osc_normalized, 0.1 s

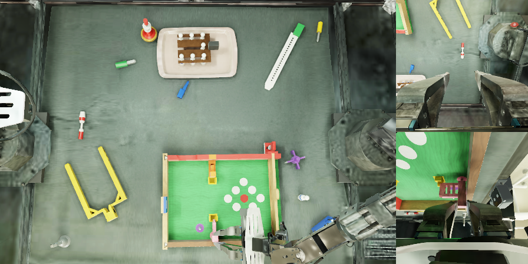R -225 -64 68, 0 69 -73, -100 -1 -1, 13. L 1 294 339, 0 0 -100, 0 100 0, 36. Camera -116 -4 858, 18 -2 -98, 0 -100 2

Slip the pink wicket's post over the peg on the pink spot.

[-0.001, -0.001, -0.010, 0.000, 0.000, 0.000, 1.00, 0.000, 0.000, 0.000, 0.000, 0.000, 0.000, -0.44]
